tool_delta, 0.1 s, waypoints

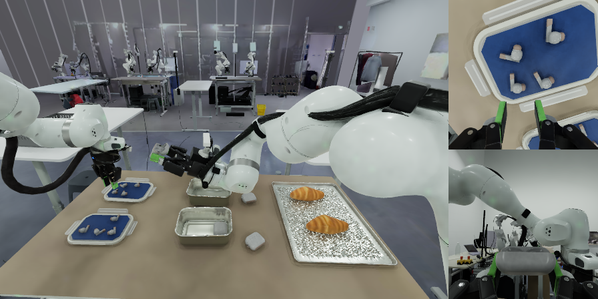R -212 278 545, -89 -43 -12, -13 0 99, 60. L -478 504 684, 0 100 -1, 93 0 -36, 36. Camera 575, 0 44 90, 100 -1 0

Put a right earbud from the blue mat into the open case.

R499500500500500500460 L503497506500501499501
